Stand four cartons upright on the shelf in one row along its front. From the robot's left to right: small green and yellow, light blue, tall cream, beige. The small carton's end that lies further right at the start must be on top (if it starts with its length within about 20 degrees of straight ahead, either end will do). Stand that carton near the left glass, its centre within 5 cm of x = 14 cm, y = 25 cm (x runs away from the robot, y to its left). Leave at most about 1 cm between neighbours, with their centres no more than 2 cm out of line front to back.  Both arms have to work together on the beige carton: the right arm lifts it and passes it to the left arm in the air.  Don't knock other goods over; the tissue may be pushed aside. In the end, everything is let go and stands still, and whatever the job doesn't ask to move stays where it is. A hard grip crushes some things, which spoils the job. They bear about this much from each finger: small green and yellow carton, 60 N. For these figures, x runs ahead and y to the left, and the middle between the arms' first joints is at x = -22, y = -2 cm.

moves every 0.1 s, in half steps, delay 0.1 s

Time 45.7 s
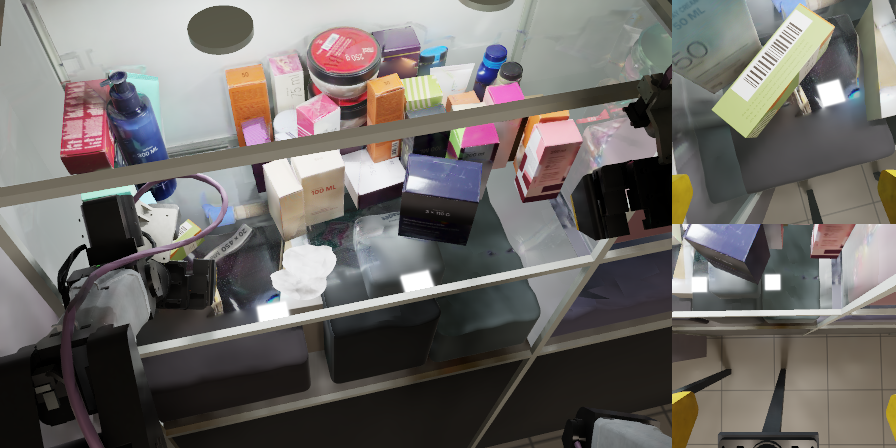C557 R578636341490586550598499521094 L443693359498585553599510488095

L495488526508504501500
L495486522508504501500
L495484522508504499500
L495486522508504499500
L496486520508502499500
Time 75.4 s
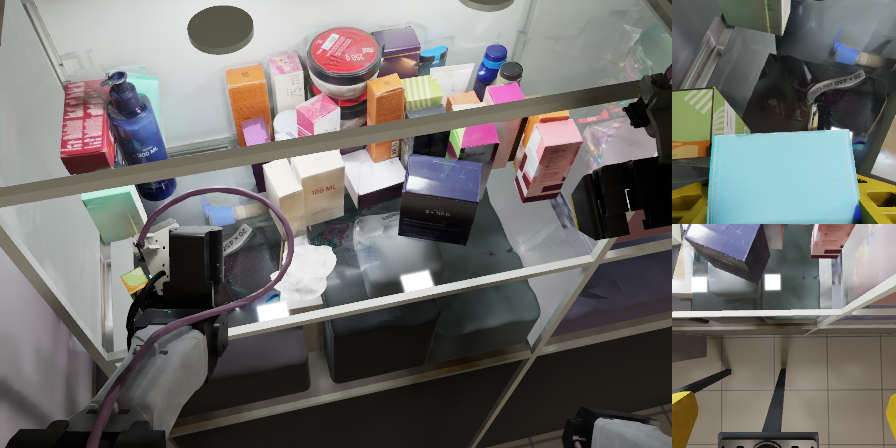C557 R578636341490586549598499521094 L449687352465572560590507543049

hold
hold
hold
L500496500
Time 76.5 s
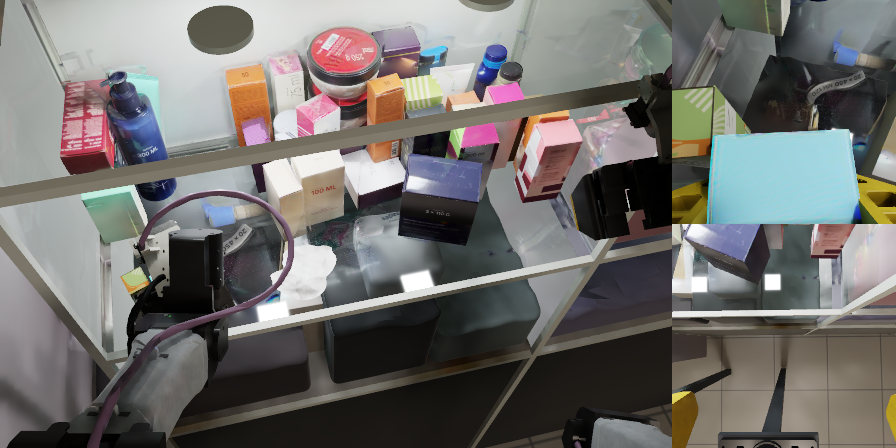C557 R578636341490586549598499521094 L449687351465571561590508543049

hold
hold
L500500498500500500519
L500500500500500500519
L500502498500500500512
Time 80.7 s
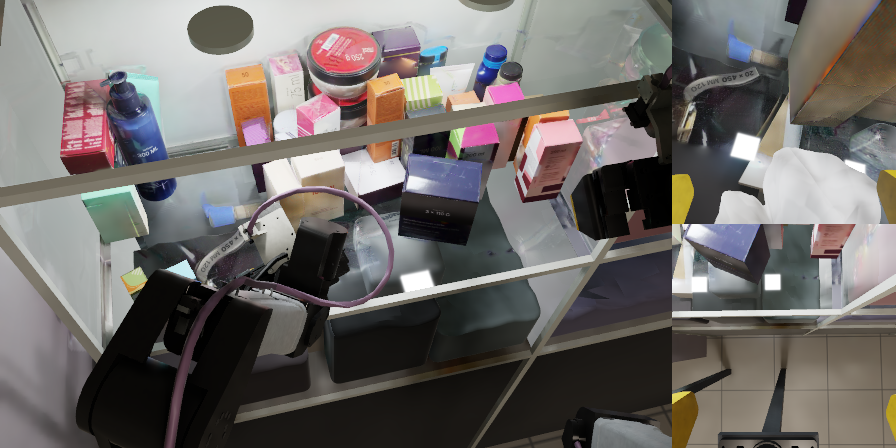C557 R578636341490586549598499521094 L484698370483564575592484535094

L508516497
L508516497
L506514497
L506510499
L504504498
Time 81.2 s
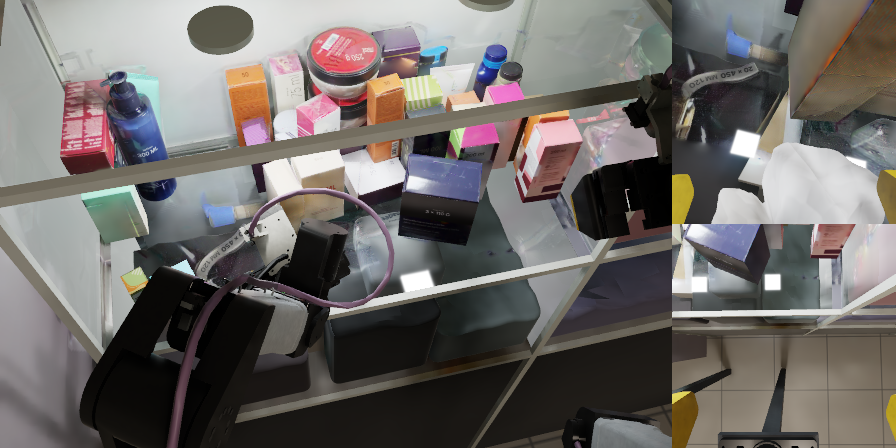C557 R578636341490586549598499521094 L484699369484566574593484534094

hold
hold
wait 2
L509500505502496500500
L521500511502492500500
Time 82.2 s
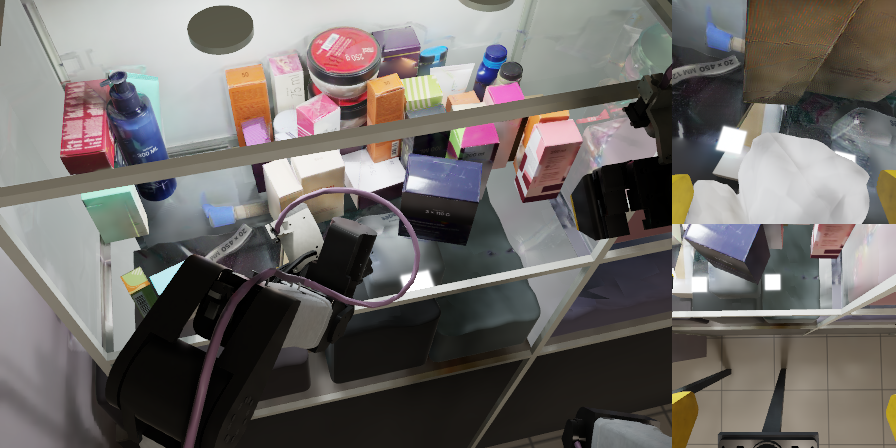C557 R578636341490586549598499521094 L494700371486565574593484532094

L536500506498490502500
L521500507498490504500
L516500504498492504500
L511498505500492504500
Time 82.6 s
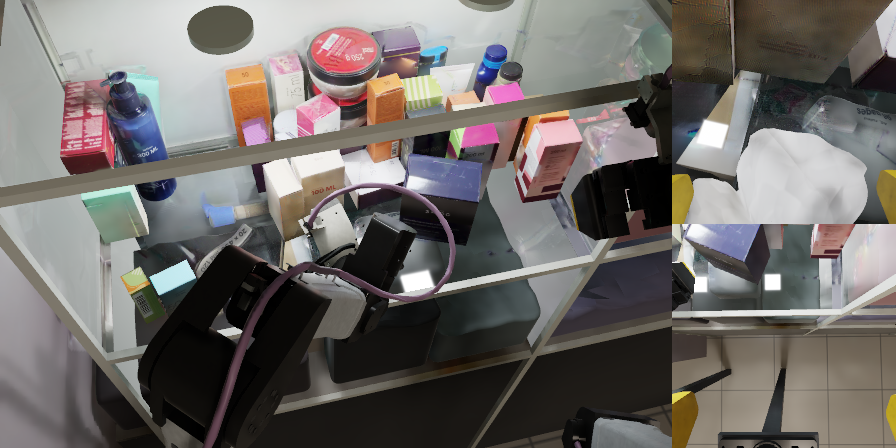C557 R578636341490586549598499521094 L504700373486566574593484532094

L504486500500494502500
L492474499502494502500
L481462492502494502500
L474450485502494502500
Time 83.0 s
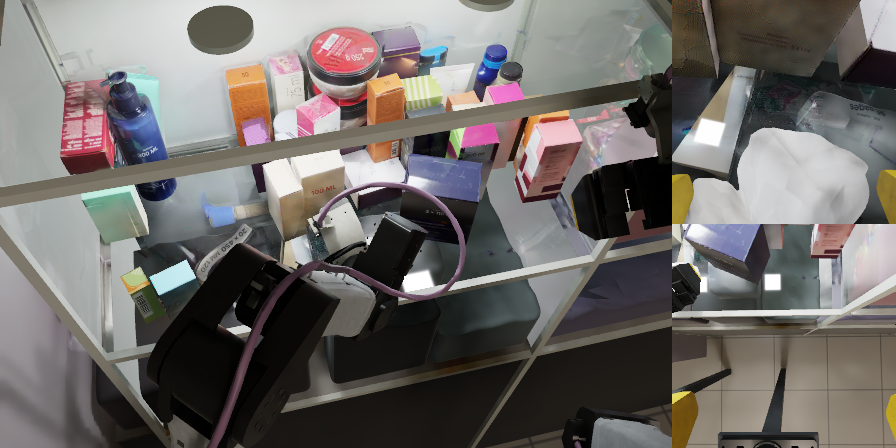C557 R578636341490586549598499521094 L506700373486567573594485531094

L477452489502494500500
L479464491502494500500
L483484494500494502500
L485490494500494502500
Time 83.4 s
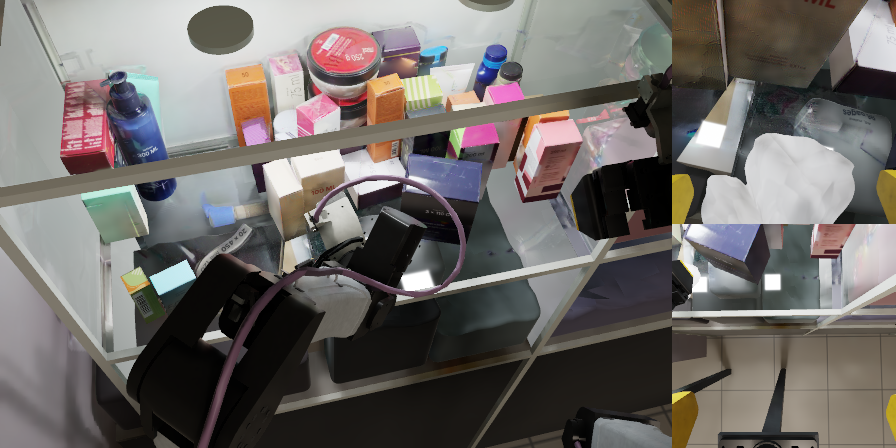C557 R578636341490586549598499521094 L505695371487566574594484531094

L484490496500494502500
L484488496500494502500
L486488498
L490486499
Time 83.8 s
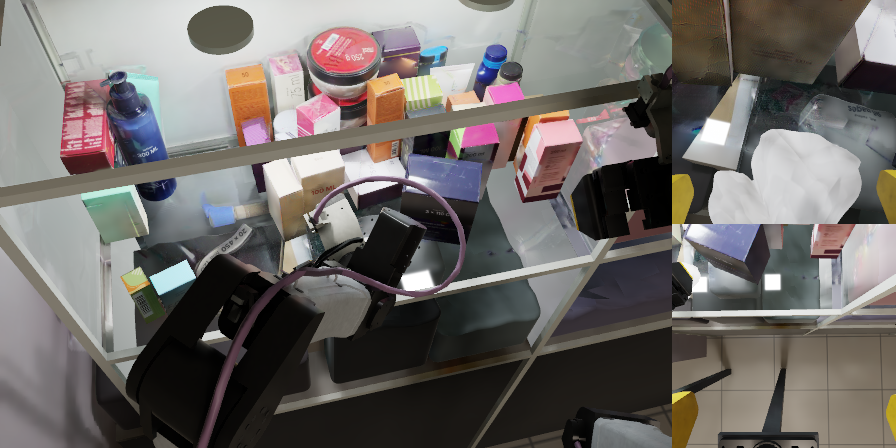C557 R578636341490586549598499521094 L504696371486567573594485531094

L492490501
L494496501
L496500502
hold
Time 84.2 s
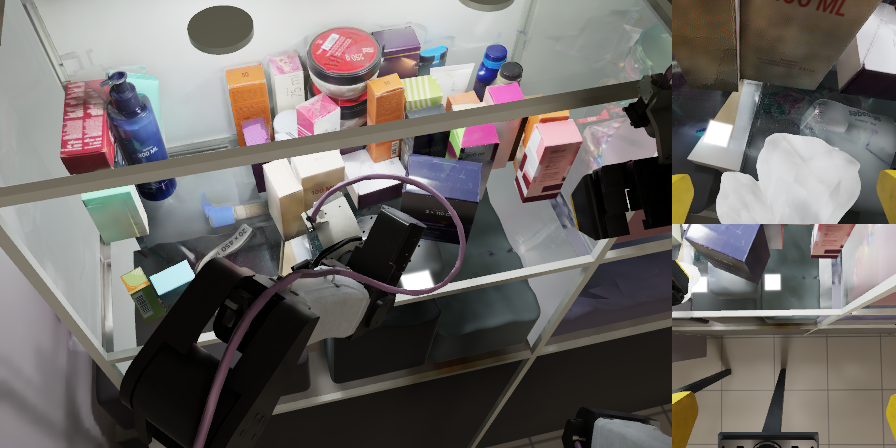C557 R578636341490586549598499521094 L504694370485566573593485533094

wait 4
L503488508508516499500
L506476517516532500500
L502466516522546501500
L506454519526556501500
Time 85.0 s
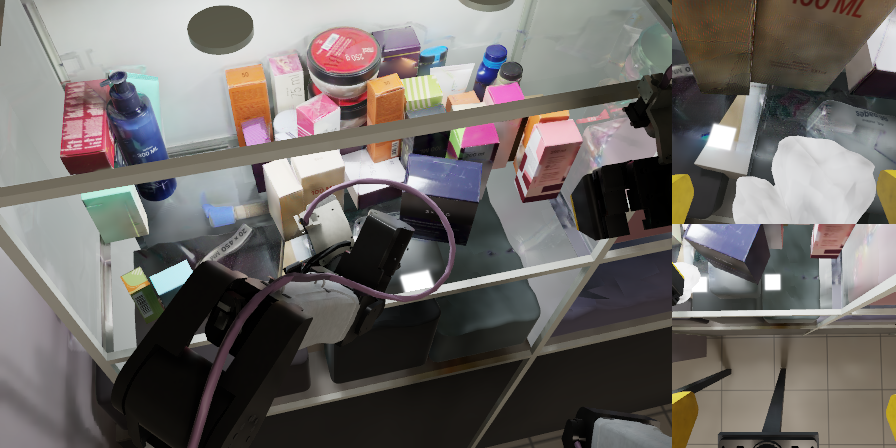C557 R578636341490586549598499521094 L500695370487565575595486529094

L504450517528564501500
L500448516528568501500
L496448514530570504500
L496448514530574504500
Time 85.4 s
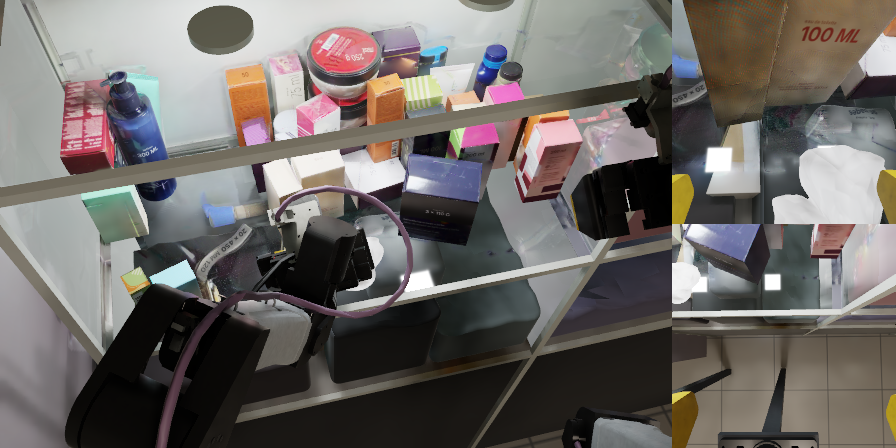C557 R578636341490586549598499521094 L494691370503559581599486506094

L498446514532576504500
L498446514532578504500
L502450518532580504500
L504456521530582506500
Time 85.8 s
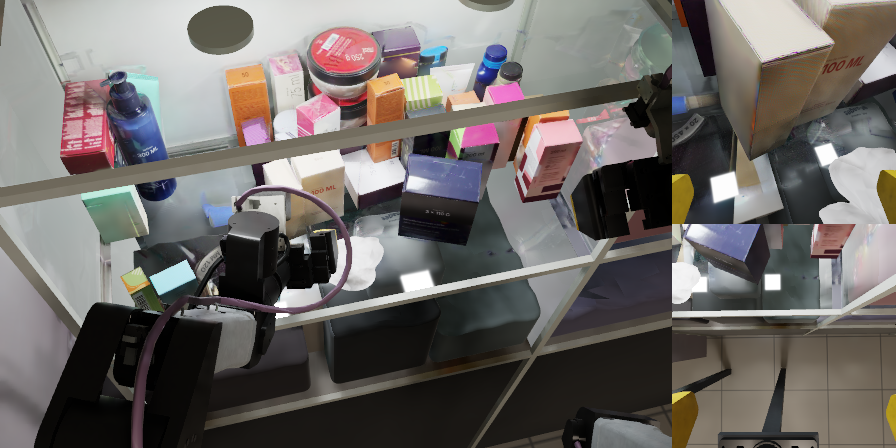C557 R578636341490586549598499521094 L484688372523552582597488480094

L503456523530582504500
L503456525530580504500
L500464520528578503500
L503472512526572501500
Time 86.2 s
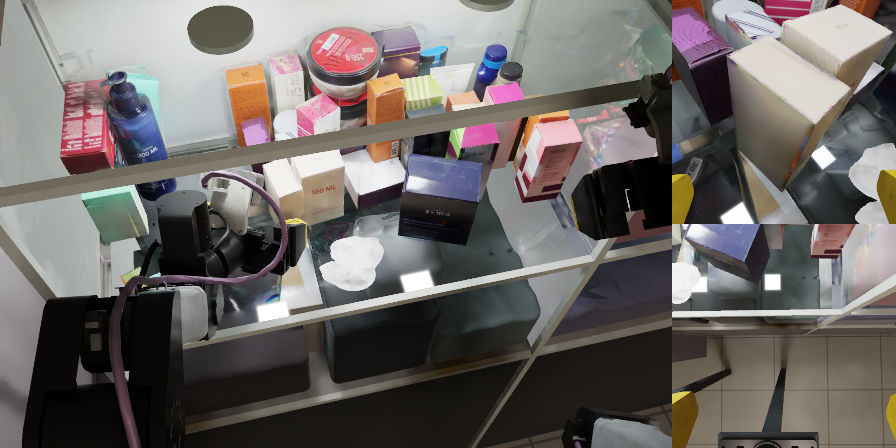C557 R578636341490586549598499521094 L477682377545544578588494453094

L514484504518558500500
L516488500516554498500
L514488500516552498500
L504488504518548498500
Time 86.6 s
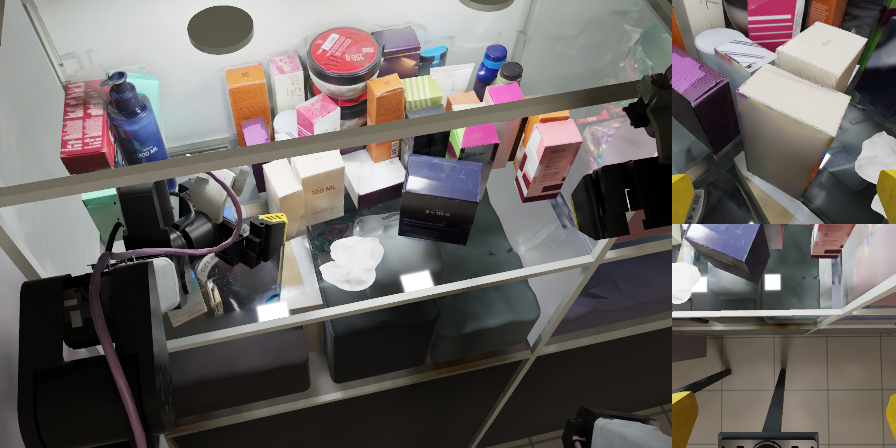C557 R578636341490586549598499521094 L474679379560539570576499435094

L506492499514538498500
L513496493513540495500
L515496494513542493500
L508494499515544494500
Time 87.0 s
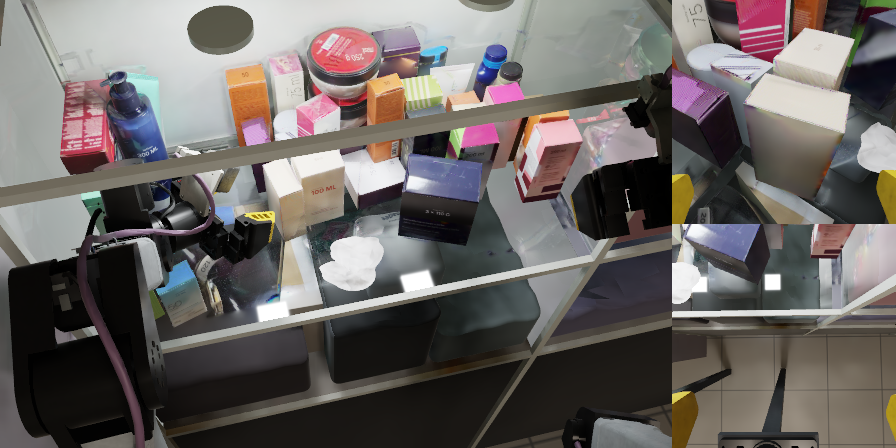C557 R578636341490586549598499521094 L471678381569536563566504425094

L509496495513536493500
L511494493513534493500
L515494496511532493500
L512492499511528493500
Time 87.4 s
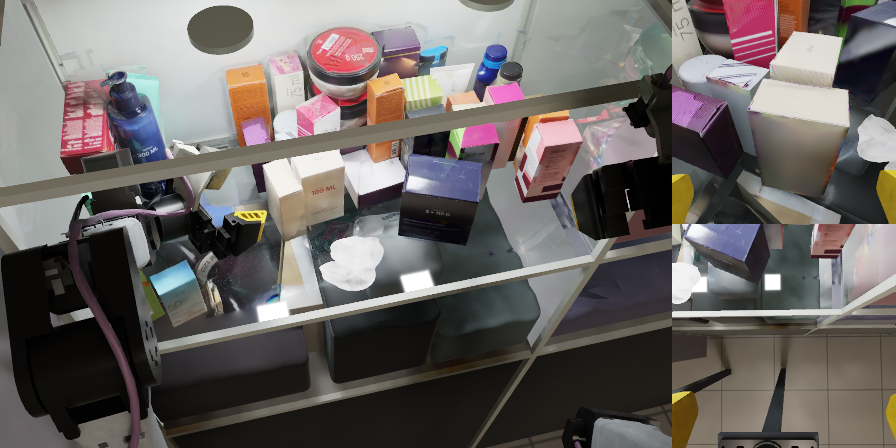C557 R578636341490586549598499521094 L470678382575534556557508418094

L513494495509522493500
L513498489505518491500
L513498491503514490500
L513496495503512490500
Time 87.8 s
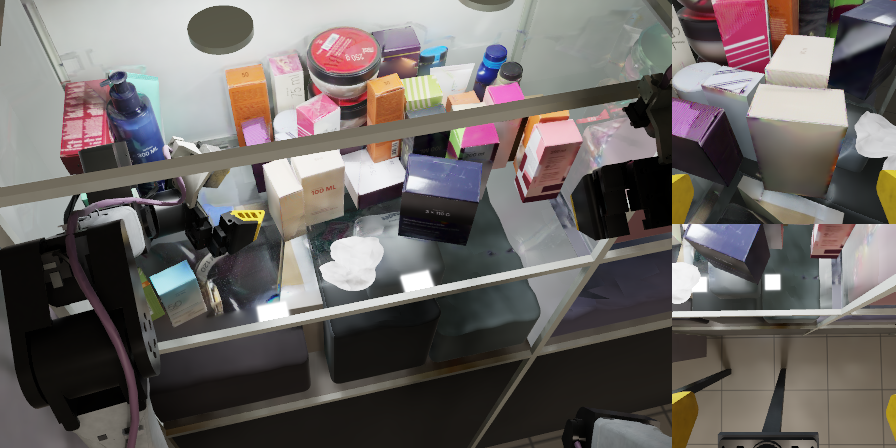C557 R578636341490586549598499521094 L470677382578534553553511416094

L510496497505512491500
L510496497505510491500
L508494497503508492500
L504492498502506496500
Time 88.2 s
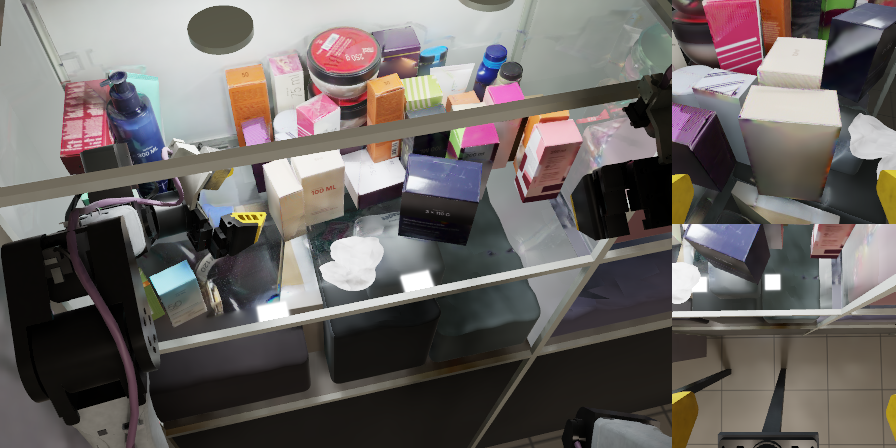C557 R578636341490586549598499521094 L471678381581531550550509414094

L502492500
hold
L500504498
L500506498
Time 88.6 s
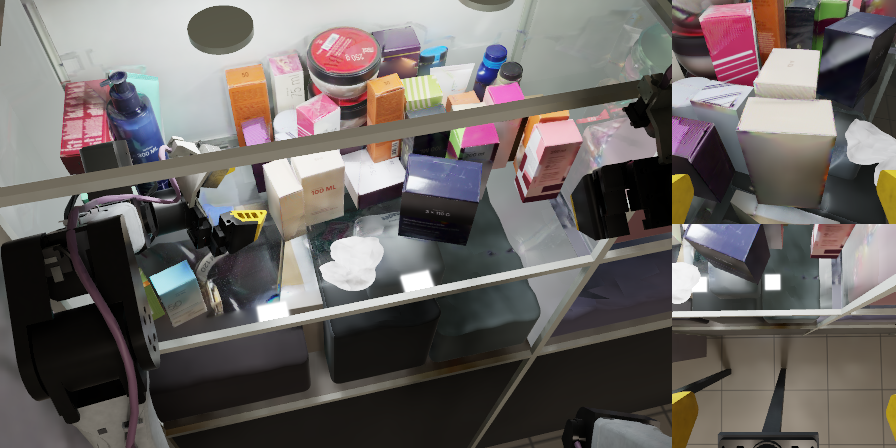C557 R578636341490586549598499521094 L471676382582529549548511413094

L500506498
L500506500
L500504500
L500504500
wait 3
L517508510
L530512520500496500500
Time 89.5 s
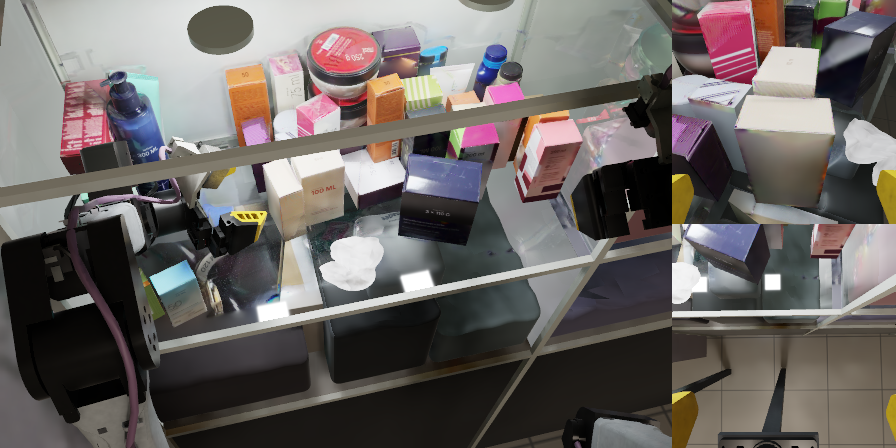C557 R578636341490586549598499521094 L471677381582529548548510413094

L537516525
L542516523
L534512522
L524508519
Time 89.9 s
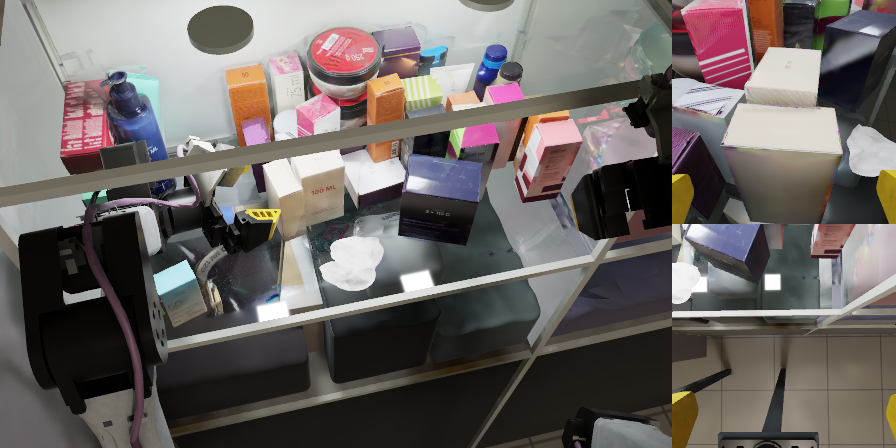C557 R578636341490586549598499521094 L476679384583529548548510413094

L518508516
L518510514
L517510510
L519510512500498502500
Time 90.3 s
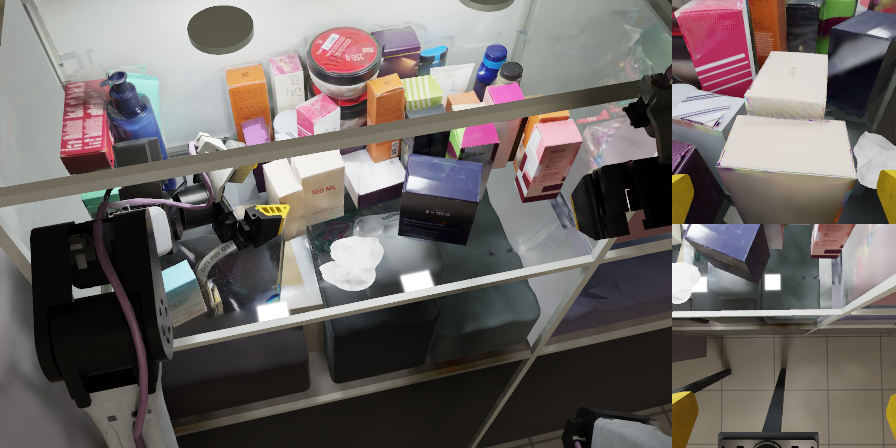C557 R578636341490586549598499521094 L479679386582529549548510413094

L516508514
L515506512
L509502511
L505494511
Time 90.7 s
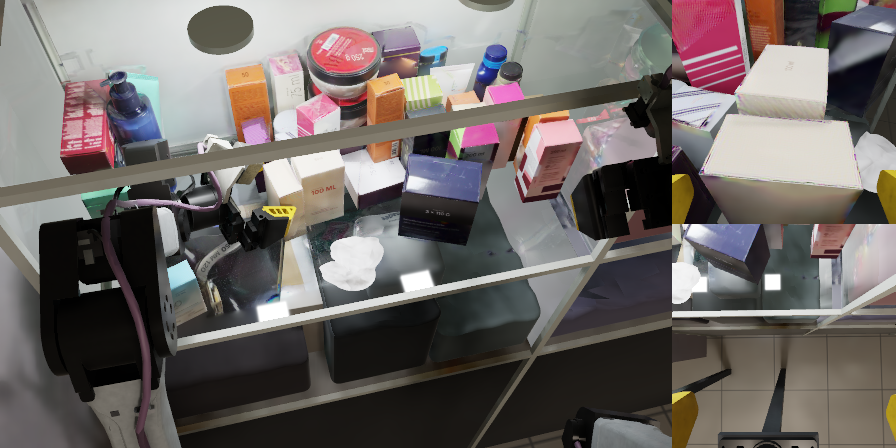C557 R578636341490586549598499521094 L481681386582529548548509413094

L505494511
L505494511
L505494511
L503494508
L501496506
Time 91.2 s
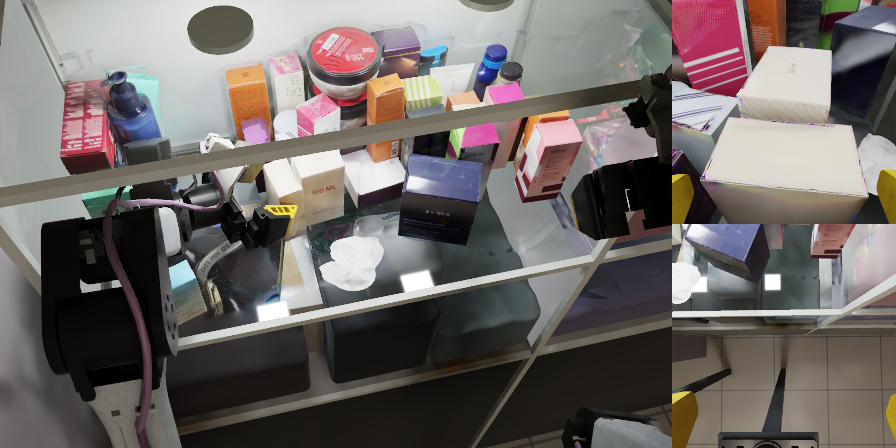C557 R578636341490586549598499521094 L481681387582530549549510413094

L500496504
L500496504
hold
hold
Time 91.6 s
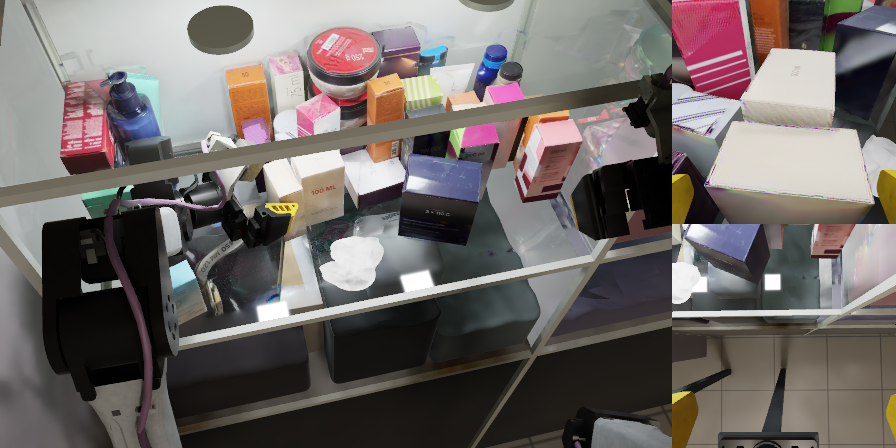C557 R578636341490586549598499521094 L481681388581530550549510414094

hold
hold
hold
L500500498500502500462
L502500498500502500462
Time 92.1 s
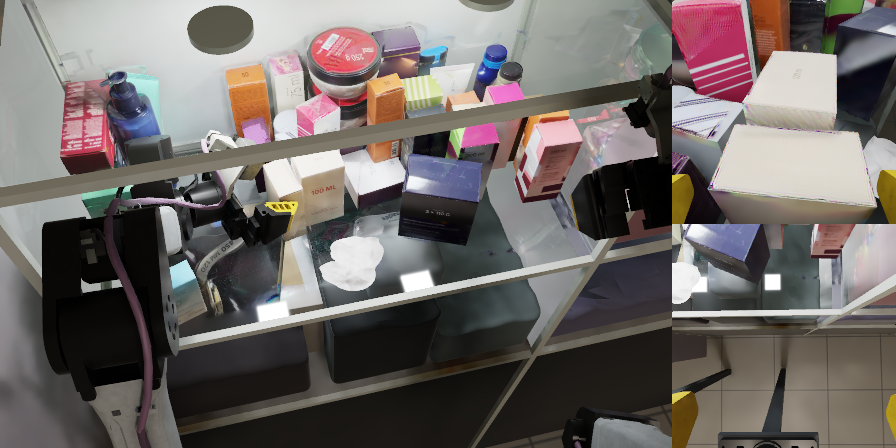C557 R578636341490586549598499521094 L481681388581529550549511414085

L500500498500502500480
L500502498500500500494
L500502498500500500494
L500502498500500500494
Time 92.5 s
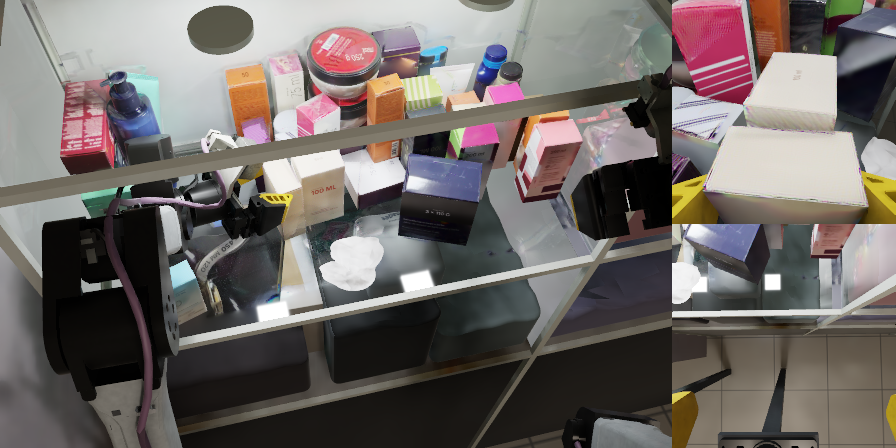C557 R578636341490586549598499521094 L481680388582529550549511414063

L492490485498502500504
L485478472
L479458471498498500500
L477438473498496498500
L474426479504482498500
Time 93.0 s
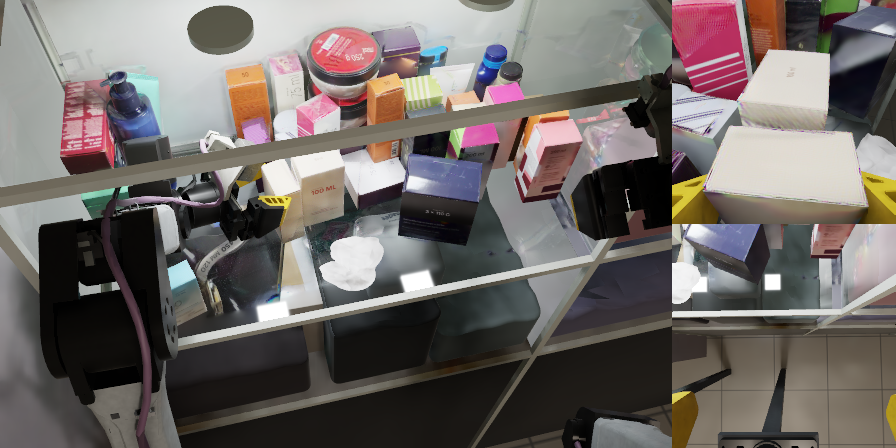C557 R578636341490586549598499521094 L480680386582531549549509413063

L475418487510468499500
L480422482510454499500
L484422486512446499500
L480426484514440500500
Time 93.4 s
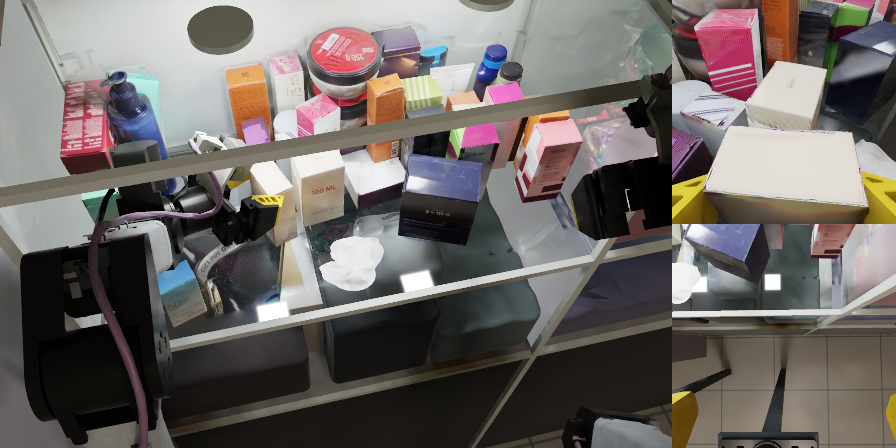C557 R578636341490586549598499521094 L478674382573533560561507421063

L482428484514438500500
L474434481516436498500
L468440480516434498500
L464444478516432498500
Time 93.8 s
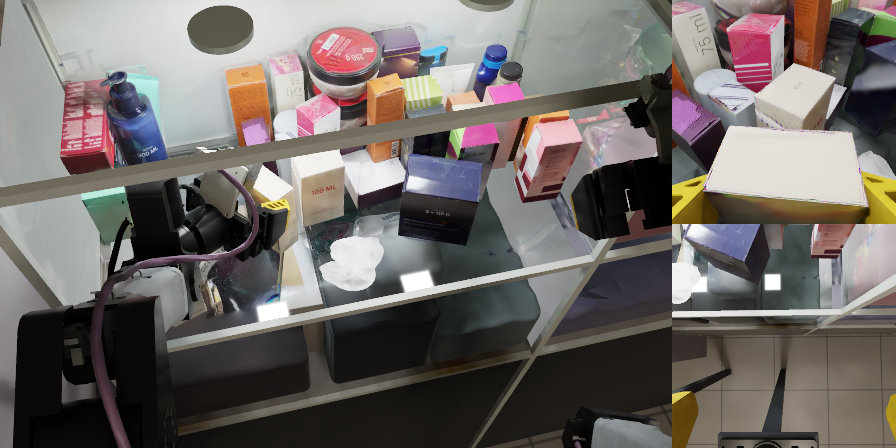C557 R578636341490586549598499521094 L478670376554535576580507440063

L465446476516432500500
L463446473518432500500
L459448471520430498500
L455454469518428498500
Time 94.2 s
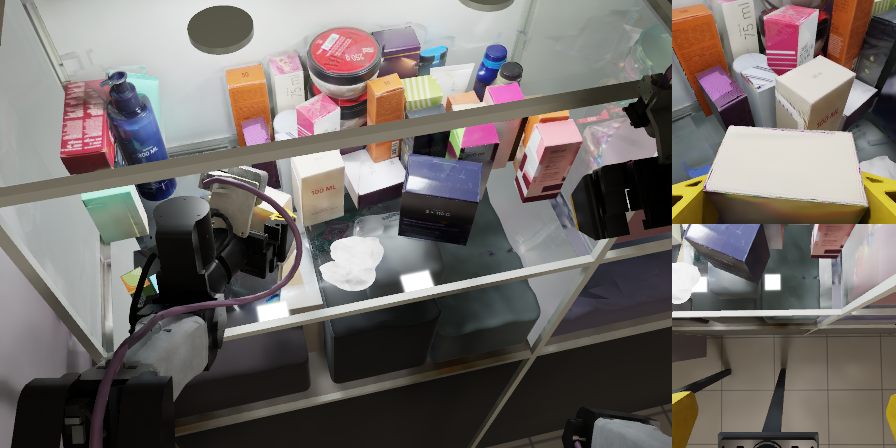C557 R578636341490586549598499521094 L478669369531537588593509464063

L452460466518426498500
L450462466519426496500
L446470461519424496500
L446480459517424496500
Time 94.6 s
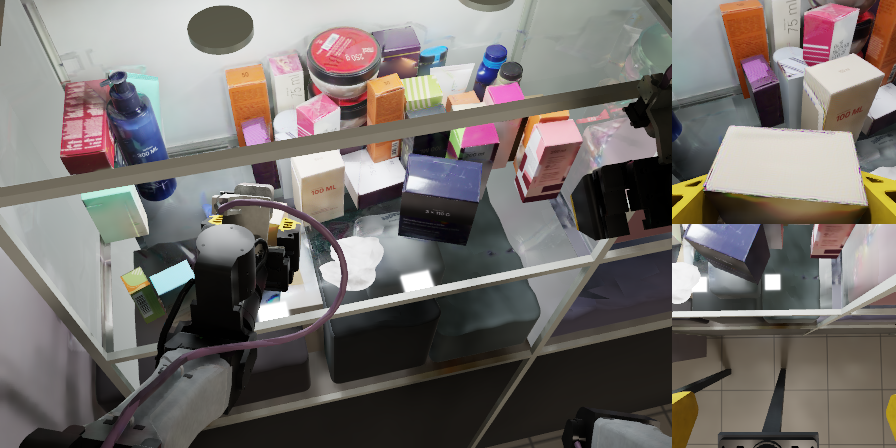C557 R578636341490586549598499521094 L477669364505536593599512490063

L445486457515424496500
L444486461517424496500
L444488465517424496500
L447494470517428496500
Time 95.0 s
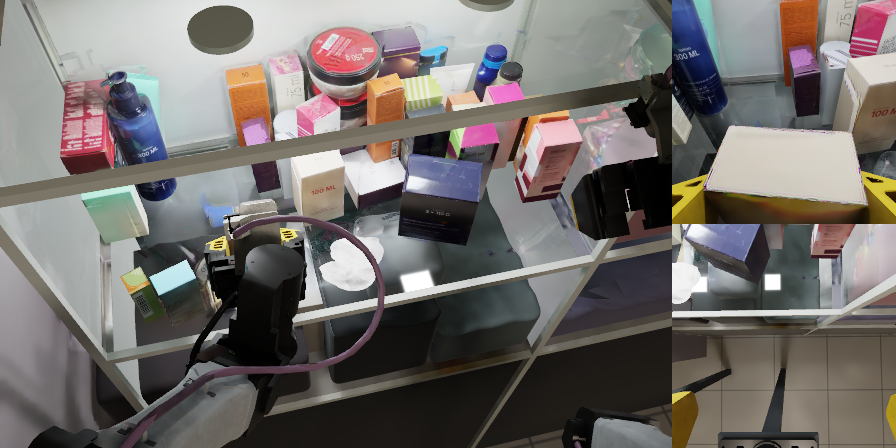C557 R578636341490586549598499521094 L475670359478535591597514518063

L453496474517432496500
L456492483519442494500
L459492489521452492500
L457498489519466494500
